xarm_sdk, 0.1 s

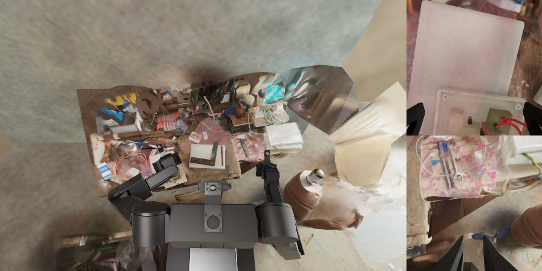R 398 -279 130, 66 1 -75, 0 -100 -1, 19. L 411 245 113, 35 17 -92, 49 -87 3, 98. Camera -184 15 1275, 56 2 -83, 1 -100 -2
right.set_servo_cartesian([397.8, -278.9, 129.8, -179.3, -41.6, -0.6])
right.set_gripper_position(160)
left.set_servo_cartesian([410.8, 245.1, 113.1, 178.4, -22.5, 30.1])
left.set_gripper_position(837)

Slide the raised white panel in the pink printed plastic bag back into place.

right.set_servo_cartesian([397.6, -279.1, 129.6, -179.3, -41.6, -0.6])
right.set_gripper_position(168)
left.set_servo_cartesian([432.9, 273.0, 100.3, 178.7, -21.7, 35.8])
left.set_gripper_position(849)
